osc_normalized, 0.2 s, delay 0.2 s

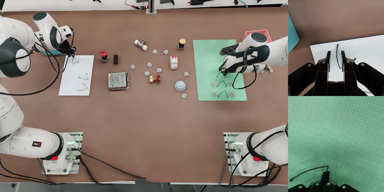R 438 -465 25, -1 2 -100, 31 -95 -2, 2. L 584 543 40, 0 -1 -100, -17 -99 1, 23. Camera -53 25 1032, 33 3 -94, 0 -100 -3

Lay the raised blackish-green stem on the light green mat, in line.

[0.005, 0.002, 0.003, 0.000, -0.004, 0.001, 1.00, 0.001, 0.003, -0.001, 0.000, 0.000, 0.000, 0.51]
